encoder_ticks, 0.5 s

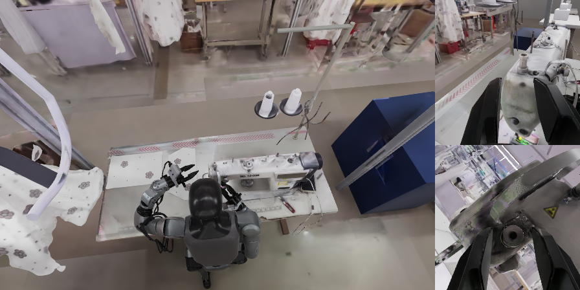R joints 10 1 -12 -5 -63 -69 -17, 201 -69 124, 70 57 43, 2 -62 78, 35. L joints -29 58 25 -42 -86 53 -20, 242 62 262, 45 -89 -4, -89 -45 0, 29. Camera -191 -16 1169, 52 -3 -85, -7 -100 -1
2159,2058,1913,1991,1332,1262,1859,35,1715,2712,2330,1575,1067,2649,1819,29

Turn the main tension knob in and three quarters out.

2150,1953,1877,1872,1341,1295,1986,13,1715,2712,2330,1575,1067,2649,1819,30
